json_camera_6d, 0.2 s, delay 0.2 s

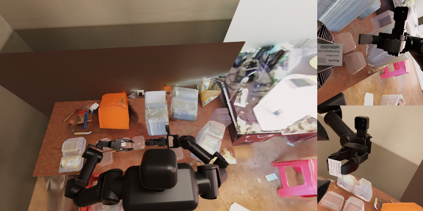R -96 282 1211, -100 5 0, 0 1 100, 65. L -203 311 1233, 91 15 39, -7 97 -23, 36. Camera 1497, -2 -49 -87
{"right": {"position": [-0.096, 0.282, 1.211], "rotation": [-0.049, -0.999, 0.008, 0.000, 0.008, 1.000], "gripper": 0.065}, "left": {"position": [-0.203, 0.311, 1.233], "rotation": [0.410, -0.187, -0.893, -0.066, 0.970, -0.233], "gripper": 0.036}}

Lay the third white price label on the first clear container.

{"right": {"position": [-0.105, 0.283, 1.208], "rotation": [-0.053, -0.998, -0.020, -0.011, -0.019, 1.000], "gripper": 0.066}, "left": {"position": [-0.172, 0.299, 1.220], "rotation": [0.222, -0.111, -0.969, -0.033, 0.992, -0.122], "gripper": 0.030}}
